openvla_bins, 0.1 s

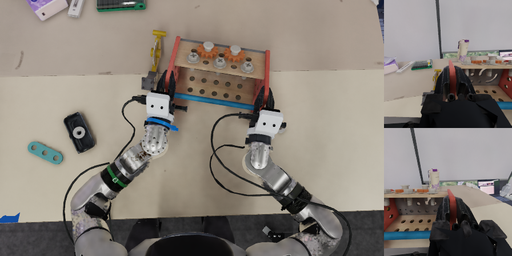R 173 -86 730, 17 -96 21, 99 16 -4, 10. L -55 -125 735, 16 -96 21, 99 16 -3, 11. Camera 847, 1 -26 -97

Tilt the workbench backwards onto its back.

128 128 128 129 128 128 0 128 128 128 129 128 128 0
